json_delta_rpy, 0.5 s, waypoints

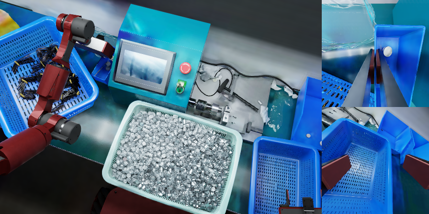R 394 -424 168, 79 -1 -61, 28 -88 37, 92. L 695 404 99, 28 -15 -95, -12 -99 13, 2. Camera 173 -26 1096, 35 12 -93, 33 -94 0

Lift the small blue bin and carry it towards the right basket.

{"right": {"position": {"x": 0.2, "y": 0.0, "z": 0.3}}, "left": {"position": {"x": -10.5, "y": -2.6, "z": 128.5}, "rotation": {"roll": -0.8, "pitch": 7.2, "yaw": 8.4}, "grip": 0.00}}
